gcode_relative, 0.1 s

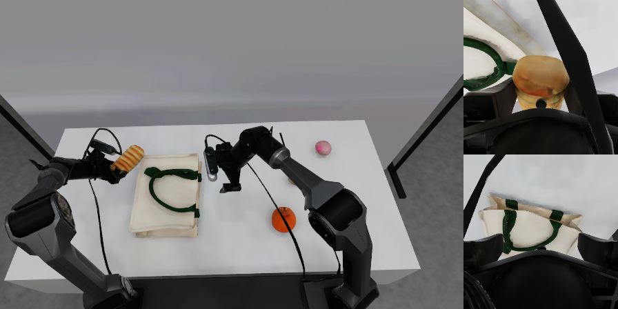R 337 36 241, 8 43 -90, -97 -18 -17, 98. L 410 402 164, 50 -30 -81, 58 81 6, 56. Camera -104 -16 994, 57 2 -82, 0 -100 -2

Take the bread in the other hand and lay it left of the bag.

T1 G91 G1 X0.0 Y0.0 Z0.0 A0.0 B0.0 C0.0 S98.8
T2 G91 G1 X3.7 Y12.0 Z-5.9 A-0.3 B0.2 C2.6 S49.3
